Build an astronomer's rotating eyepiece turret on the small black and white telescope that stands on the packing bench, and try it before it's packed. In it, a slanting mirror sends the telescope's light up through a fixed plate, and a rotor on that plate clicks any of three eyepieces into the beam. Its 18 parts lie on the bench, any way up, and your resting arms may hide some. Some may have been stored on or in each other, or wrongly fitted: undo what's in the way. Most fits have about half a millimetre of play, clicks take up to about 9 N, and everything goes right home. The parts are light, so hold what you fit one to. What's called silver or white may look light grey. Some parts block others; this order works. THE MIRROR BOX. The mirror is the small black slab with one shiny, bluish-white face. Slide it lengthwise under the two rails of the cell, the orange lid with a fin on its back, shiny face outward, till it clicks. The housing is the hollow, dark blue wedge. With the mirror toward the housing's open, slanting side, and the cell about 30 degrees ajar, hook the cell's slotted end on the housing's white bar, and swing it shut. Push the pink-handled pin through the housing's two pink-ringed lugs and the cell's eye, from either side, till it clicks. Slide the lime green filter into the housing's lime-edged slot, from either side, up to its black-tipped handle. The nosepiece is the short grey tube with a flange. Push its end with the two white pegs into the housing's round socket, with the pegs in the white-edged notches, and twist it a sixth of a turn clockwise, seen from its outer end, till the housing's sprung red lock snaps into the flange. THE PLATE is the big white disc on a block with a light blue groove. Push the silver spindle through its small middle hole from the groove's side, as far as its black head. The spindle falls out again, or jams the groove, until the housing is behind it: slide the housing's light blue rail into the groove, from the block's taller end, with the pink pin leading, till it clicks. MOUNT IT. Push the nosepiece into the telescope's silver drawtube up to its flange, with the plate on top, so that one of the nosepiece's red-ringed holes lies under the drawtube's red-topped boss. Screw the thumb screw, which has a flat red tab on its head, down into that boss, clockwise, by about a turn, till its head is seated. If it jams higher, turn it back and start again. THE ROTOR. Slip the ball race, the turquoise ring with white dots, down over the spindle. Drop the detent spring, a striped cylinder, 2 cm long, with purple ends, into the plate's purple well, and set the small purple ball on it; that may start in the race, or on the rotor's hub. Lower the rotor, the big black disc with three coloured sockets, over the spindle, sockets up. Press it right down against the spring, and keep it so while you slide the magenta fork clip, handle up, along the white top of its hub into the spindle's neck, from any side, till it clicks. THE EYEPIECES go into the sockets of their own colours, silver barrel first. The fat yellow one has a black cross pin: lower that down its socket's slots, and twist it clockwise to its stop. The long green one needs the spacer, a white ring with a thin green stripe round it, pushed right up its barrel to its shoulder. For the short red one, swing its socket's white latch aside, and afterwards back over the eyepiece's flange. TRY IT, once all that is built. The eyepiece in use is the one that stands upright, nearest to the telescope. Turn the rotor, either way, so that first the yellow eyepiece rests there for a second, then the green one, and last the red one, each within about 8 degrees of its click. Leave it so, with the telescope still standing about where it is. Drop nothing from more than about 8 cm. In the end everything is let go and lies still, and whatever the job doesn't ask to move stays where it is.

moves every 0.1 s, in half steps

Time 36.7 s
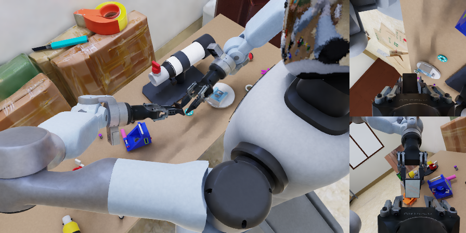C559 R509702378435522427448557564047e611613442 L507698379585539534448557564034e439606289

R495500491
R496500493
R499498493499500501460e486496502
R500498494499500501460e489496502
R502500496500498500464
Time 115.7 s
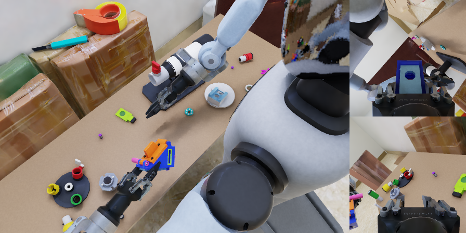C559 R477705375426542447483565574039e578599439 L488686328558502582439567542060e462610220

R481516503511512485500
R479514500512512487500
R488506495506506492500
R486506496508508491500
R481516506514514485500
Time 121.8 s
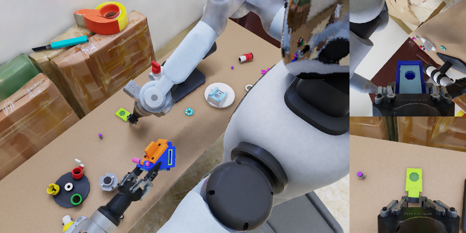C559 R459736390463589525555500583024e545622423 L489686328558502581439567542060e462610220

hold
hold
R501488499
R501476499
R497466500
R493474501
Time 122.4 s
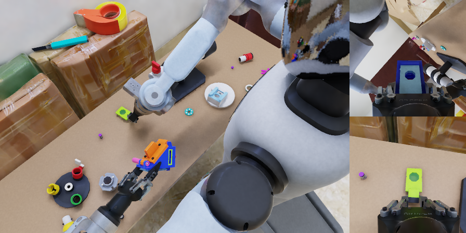C559 R460733389464590525555499583024e546620424 L489686328558502581439567542060e462610220

R501476499497496503490
R511474498494494502490
R513470497493494501490
R512470492493494501490
R510468494493494504490
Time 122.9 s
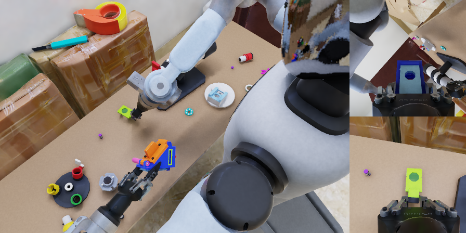C559 R463728388462591519552503585024e550617428 L489686328558502581439567542060e462610220

R510474496494496502490
R513482494493494501490
R518486490491492502490
R523486493491492502490
R525488489492490499490
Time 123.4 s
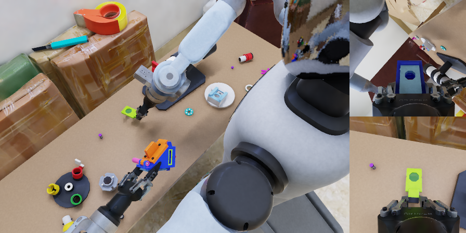C559 R469725386461591509546511588024e558614433 L489686328558502581439567542060e462610220

R526488490492490499490
R523488493491492502490
R523490493491492502490 L490502498496500501490
R525490492493492501490 L479506497494498502490
R525488492493492501490 L469504498494496505490
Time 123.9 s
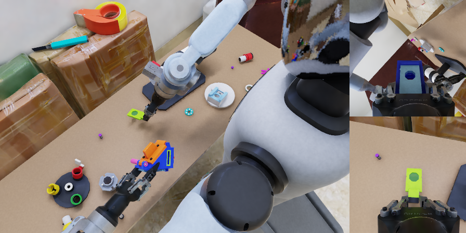C559 R476723384460592499539518590024e567612437 L487687327558505581438568540060e463610219

R525488492493492501490 L470506497494496505490
R525488492493492501490 L467502499494496505490
R525488492490492501490 L469504498494496505490
R519490494493494501490 L472502498497496505490
R519490497496496501490e521484506 L479506503496496504490
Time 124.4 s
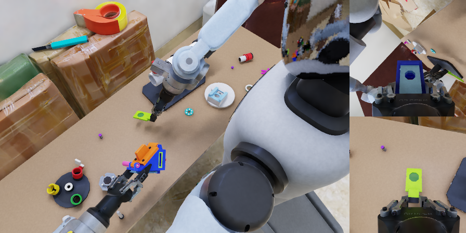C559 R482721381460591490534525591024e575610439 L481689327556512582435568535060e467611215

R522488489493494501490 L477510510494496505490
R525488492493494501490 L478512511493498507490
R524488494493494501490 L478512511493498507490
R525488492493492501490 L477510513493498507490
R525488492493492501490 L477510513493498507490
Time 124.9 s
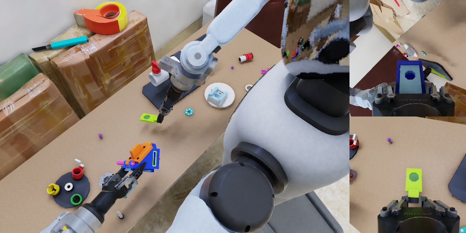C559 R488719379460590482529530591024e581608441 L477692329554519582432567529060e467611215

R525488492493494501490 L477510513493498507490
R517490495496496501490 L484506509494498505490
R517490495496496501490 L488506513494500505490
R520488493493494501490 L488508519494500505490
R523488493493494501490 L487512522493502507490
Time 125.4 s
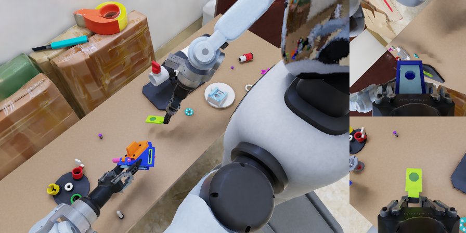C559 R494717377461589475524536590024e588607442 L473695332552528581428565524060e465610217

R523488493493496501490 L487512522493500507490
R526488490493494501490 L487510522494500505490
R525488492493494501490 L490510522494500505490
R525486492494494500490e521482500 L487512522493500507490
R519488494496496501490e513480499 L489508518494500505490
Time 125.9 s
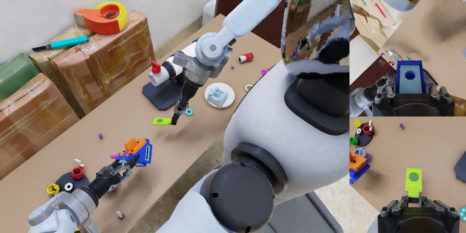C559 R501715374463587467519542588024e596605442 L470699337551537578425563519060e461609221

R512490495496496501490 L492506521494502505490
R510494496 L493508525493502507490
R509492498497498500490 L494508529493504507490
R510492496496496501490 L493508528493502507490
R509492498 L490510528493502507490
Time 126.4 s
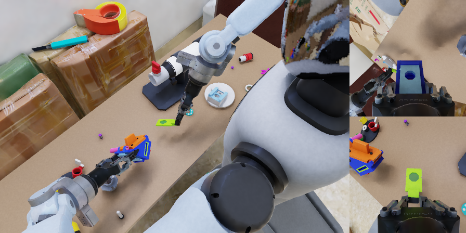C559 R504713373463585463517545587024e598604442 L469702343550545574422560517060e457607226

R511492498497498500490e504480499 L493510528493502507490
R507492496e499478499 L494506521494502505490
R500496503 L496506520493502504490
L494508527491502508490
R497498500 L494506532491504508490
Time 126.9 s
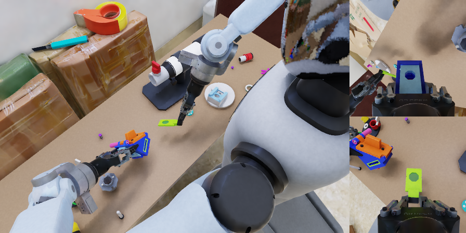C559 R506713372464585461517547587024e599601442 L468705349549554568419557513060e452604234

R497496500 L497504530491504508490
R497496500e490482498 L494508529490504509490
Re487480498 L496504522494504505490
L497502524493504507490
L494508524490502509490
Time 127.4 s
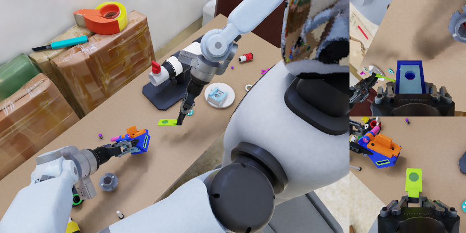C559 R505712372464585461516546587024e598599442 L467708354547563561416553511060e447601242

L499504533491506511490
L499504533488506511490
L497502524491504508490
Re490484498 L498500525492504509490
Re489484496 L498504525488504511490
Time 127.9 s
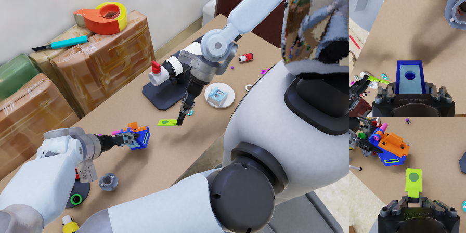C559 R505712372464585461516547587024e597598442 L467710360544573552412546510060e444598252

L502500533488506513490
L500500530489506512490
L503498527489506512490
L500498530486504515490
L502496533486506515490e496462568
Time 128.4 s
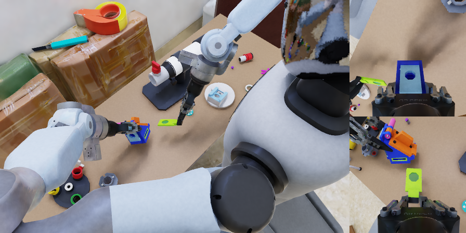C559 R505712372464585461516547587024e596597442 L468711367537583541408537509060e441593265

L504496526491506511490e499464559
Re490486498 L500498518491502511490
Re490486498 L499500514491500511490
L507496520494502511490
L506496519495502510490e508466549
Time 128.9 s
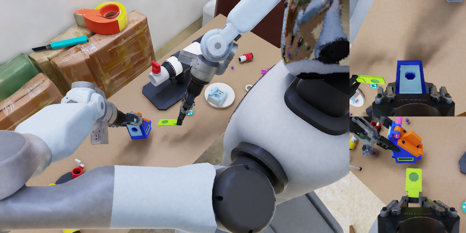C559 R505712372464585461516546587024e595596441 L470711372530589533405529508060e441587277

L506496519495502507490e511462552
L499498514494502508490
L496498511495502507490
L497498508
R494502500 L497496508498500504490e512474529
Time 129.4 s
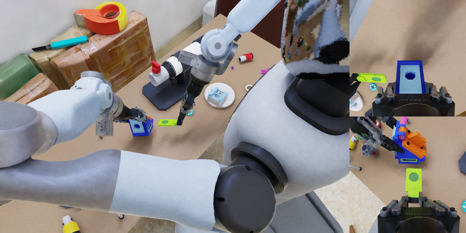C559 R505712372464585461516547587024e595596441 L471711374527592529404526509060e443582286

R490502501499498501490 L495498507e514470533
R489502502 L494498505
R490504504e485492498 L494500502
R490502501e482490497 L495498507499500501490
R490504506 L495498507498500504490e513480526
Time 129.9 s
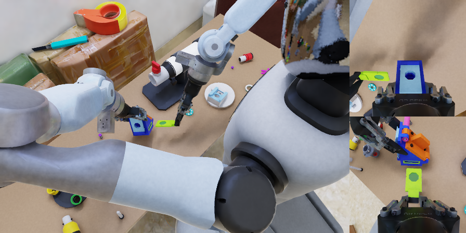C559 R503713372464584460515547587024e592595441 L472711375526592528403524509060e445578291

R488504505 L498496507e514476528
R488502505 L496498504
R489502502 L496500504497498503490
R487502501 L497498505
R489504499 L495498507
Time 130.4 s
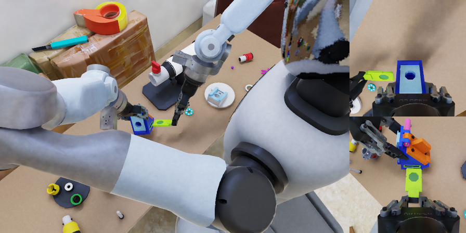C559 R501713372464584461515547587024e590595441 L472711376524593526403523509060e447575295

R493502501 L495496507e512484516
L496496504e512484516
L493498501
L494500500
L496498501
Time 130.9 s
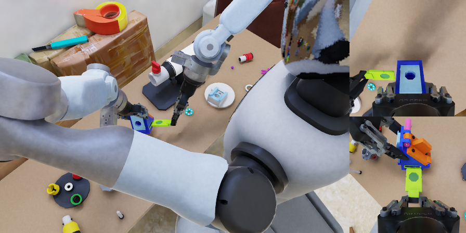C559 R500713372464584461515547587024e589595441 L472711376524593526403523509060e448573297

L497498503
L497498503
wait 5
R496500498499498496490
R493500495499496493490
R490500501
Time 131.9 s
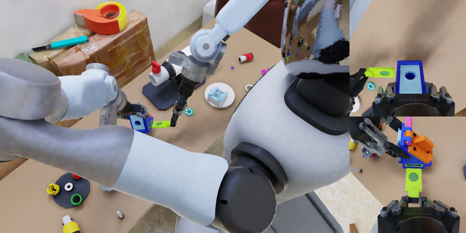C559 R499714371467585459515548587024e587595440 L472711377524593527403522508060e448573297

R494498502
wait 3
R497498503
R496498504
R494498502
R494500502
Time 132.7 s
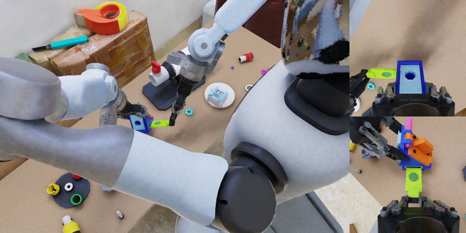C559 R498713372467585460515547587024e585594440 L472711377524593527403522508060e448573297

R494500502e486488496
R494502502e485486495
R494502502
R494504502
R493504504
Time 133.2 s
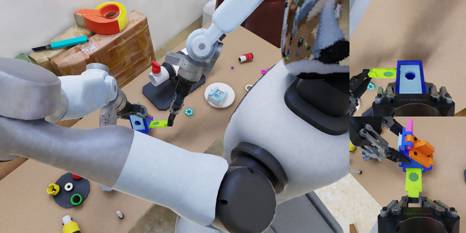C559 R497713372467585459515547587024e583592439 L471711377524593527403522508060e448573297

R490504504
R489504502
R490502501e485492495
R490502501e483490493
R491502502
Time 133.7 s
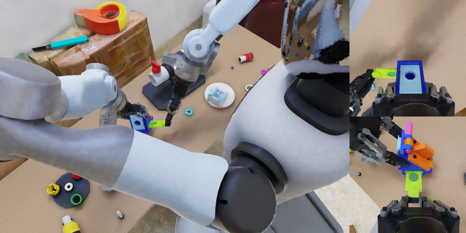C559 R495714372467585460515547587024e580592439 L471711377524593527403522508060e448573297

R489502502
R491502502
R491502502
R489502502
R486502502
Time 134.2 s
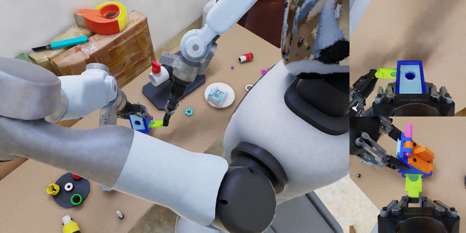C559 R493715372467585460515547587024e578592438 L471711377524593527403522508060e448573297

R489502502e483492493
R490502501e483490493
R490502504
R489502502
R490502504
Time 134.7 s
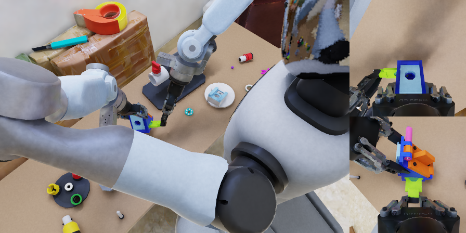C559 R491715373467585460515547587024e575591437 L472711377524593527403522508060e448573297

R489502502
R489502502
R487502501
R489502502
R489502502e485494495
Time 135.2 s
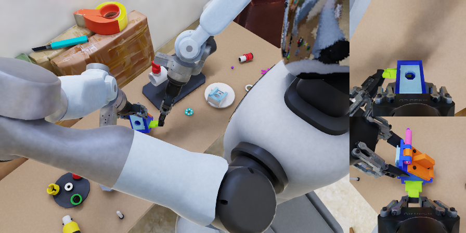C559 R489716373467585459515547587024e573591437 L471711377524593527403522508060e448573297

R487502501e483492493
R489502502
R491500502
R489502502
R486502502
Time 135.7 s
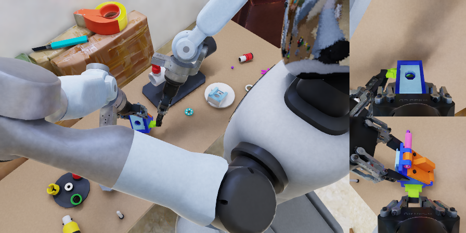C559 R487716373467585460515547587024e570590436 L471711377524593527403522508060e448573297

R486502502
R490502501
R490502501
R487502501e486494494
R486502502e482492492
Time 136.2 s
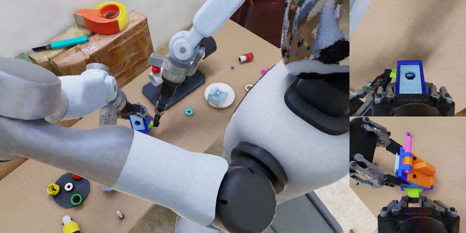C559 R484717373467585459515547587024e568590435 L472711377524593527403522508060e448573297

R487502503
R487500503
R486502505503500503490
R484502503 L506500500
R483502505 L508500501
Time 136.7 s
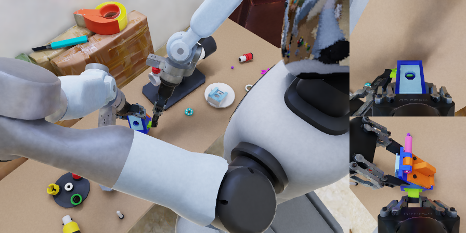C559 R483717373468586460514546587024e566590434 L470711377522594526403521508060e448573297

R480500504500502503490 L508498501
R478500506 L511496501
R478500506500502506490 L514496501
R477500507500502506490 L517496501
R500500500500500500490 L518496503
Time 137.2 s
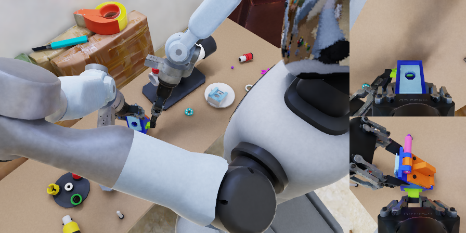C559 R481718373467585459514547587024e565591434 L469711376521594526402520508060e448573297

R500500500 L520494504
L520494504
R496500501 L517494504
R496500501 L517494504
R504494504 L517494504
R511488506 L517494504
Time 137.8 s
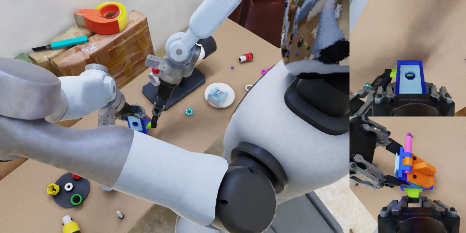C559 R482718372468586459514547587024e565591434 L469711376522594526403521508060e448573297

R507488507500500503514 L514494504
R500492503500500503510 L507498502
R496496501499502501508
L496500501
L494500500
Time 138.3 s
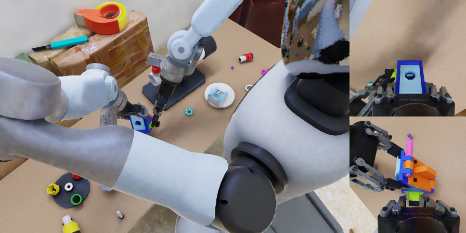C559 R483716373467585459514547587032e567589434 L472711377524593527403523509060e448573297

L496500501
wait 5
R504490504
R508480509
R509472510
R509478508
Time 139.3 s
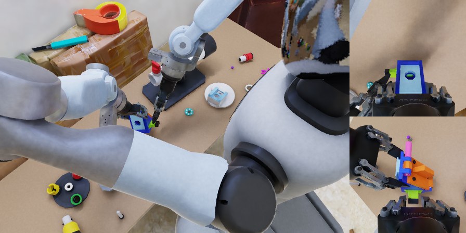C559 R484713375467585459515548587032e570587435 L472711377524593527403522508060e448573297

R507486505501498501500 L489500494e507490505
R507492502e499480493 L480500486e506488500
R506492500e496480493 L471500483
R504492502 L471500483
R504494499501498501500 L471500486
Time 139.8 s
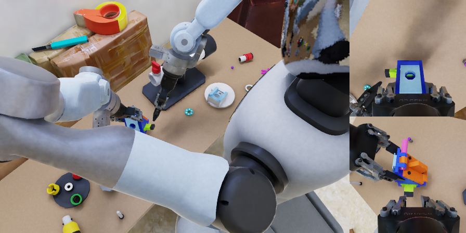C559 R485711376466585459513547587032e571584434 L467711374524593526403522509060e449571296

R506494500 L471500486
R506496500500498500521 L471500491
R503498500500500500521 L469500495
R501500501500500500515 L468500497
Re493486493 L466500495
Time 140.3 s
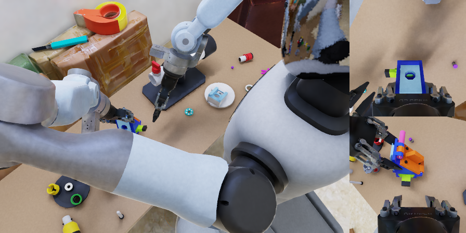C559 R485710376466584459513547587052e571584434 L460710372524593527403522509060e448572294

Re491486492 L468502494
L469502495
L469504495e502500506
L475504496e502498506
L483502507
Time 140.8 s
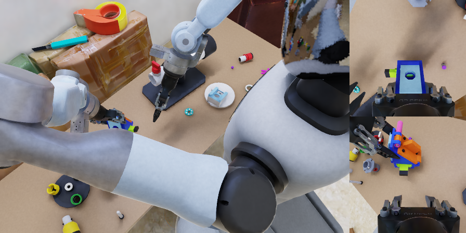C559 R485710376466585459513547587052e570583433 L453711372524593527403522509060e448572295

L492502521
L495502528
L497500530
L495500531
Re492490494 L495500531
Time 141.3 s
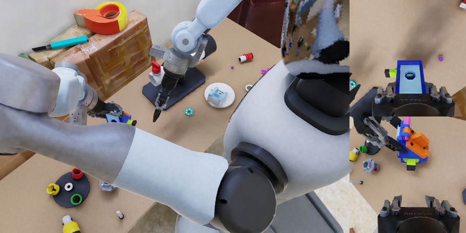C559 R485710376466585459513547587052e570582433 L451711379523593527403522509060e449573300

Re492490494 L494502529
L497502518
R499502496500500503500 L506500519e508496525
R498502494501498504500 L514500522e512496529
R501502489501496504500 L514500525
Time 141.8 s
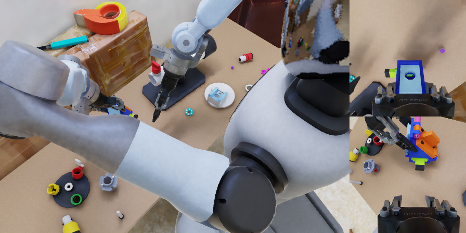C559 R485710376464584460511547588052e570581433 L452711384524593527403522509060e450574306

R499502487501498507500 L510500526
R498502486500498506500 L514502528
R501504486500496506500 L517502528
R498502489500496506500 L515502526
R499502487 L513500523
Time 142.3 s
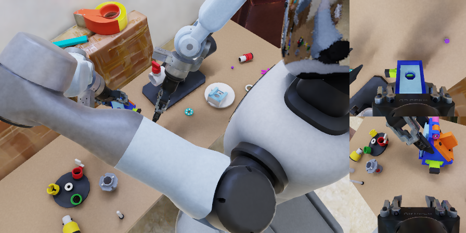C559 R484711374461583460506546589052e570583433 L454711390524593527403522509060e451575310

R495506483502496509500 L508500515
R490510474503494516500 L504502504
R495514464502492514500 L503502500
R495514467502492514500 Le505496509
R496510477501494510500 Le505496509
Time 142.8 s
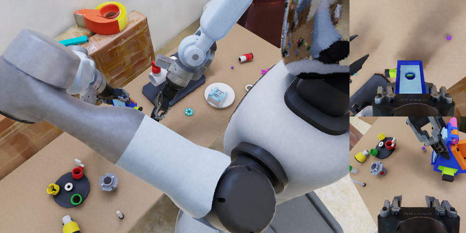C559 R480712369453579460497543590052e568586434 L455711392524593527403522509060e452575312

R499512477499494508500
R493512474503494513500
R495516470503492513500
R496514466502492514500
R497512479501496510500
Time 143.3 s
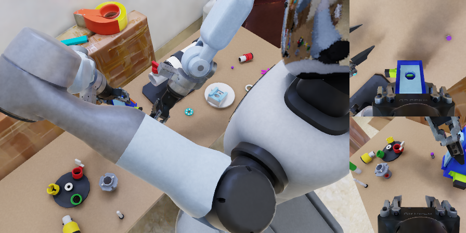C559 R477714364445573460486540591052e565591434 L455711392524593527403522508060e452575312

R501514477501494507500
R494512476503492513500
R493516471503492516500
R493516471502492514500
R498514480501496507500
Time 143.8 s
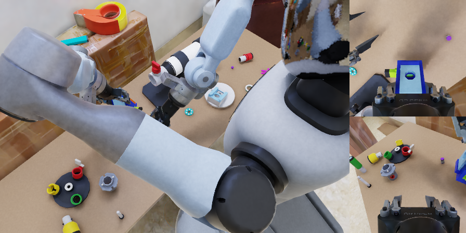C559 R475717358439567458477535591052e561597433 L455711392524593527403522508060e452575312

R495512483502496509500
R493512477503492513500
R493516471502492514500
R492518475503494516500e490542498
R497514481502496509500e500536503
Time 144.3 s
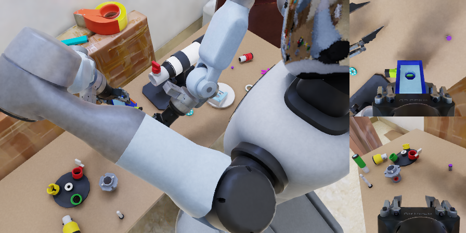C559 R473719353434561457468529590052e558603432 L455711392524593527403522508060e452575313

R494510481501496510500
R487508479502494514500
R492516473502492514500
R492518473505492514500
R495514483502494509500e499534499
